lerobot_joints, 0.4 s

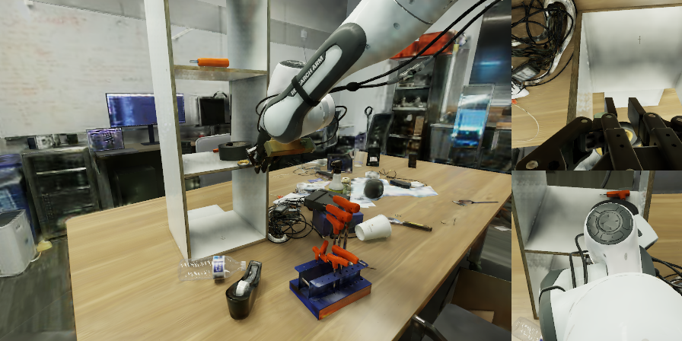R joints -4 12 -1 -119 -12 162 18, 698 -59 308, 50 -11 -86, 22 98 0, 19. Camera 91 430 519, 76 -59 -27, -61 -79 -1
{"j1.pos": -3.8, "j2.pos": 12.0, "j3.pos": -1.2, "j4.pos": -119.3, "j5.pos": -11.9, "j6.pos": 161.8, "j7.pos": 17.9, "grip.pos": 22}

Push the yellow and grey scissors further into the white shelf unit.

{"j1.pos": -4.9, "j2.pos": 11.4, "j3.pos": 0.2, "j4.pos": -117.7, "j5.pos": -9.6, "j6.pos": 158.8, "j7.pos": 15.1, "grip.pos": 24}
